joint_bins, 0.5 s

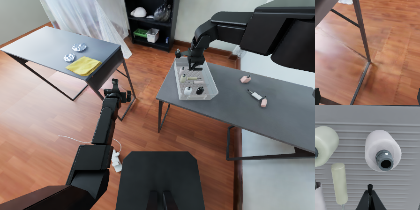R joints -83 19 103 -44 -65 61 56, 682 -165 52, 1 0 -100, 100 2 1, 3. L joints 6 -8 -1 86 1 1 -34, 610 259 -72, 85 7 -52, 1 -99 -13, 99. Torso joints 120. Base. Camera 218 25 439, 50 0 -87, 0 -100 1

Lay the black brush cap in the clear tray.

134 125 128 134 139 128 118 0 128 128 128 128 128 128 128 252 128 128 128 128
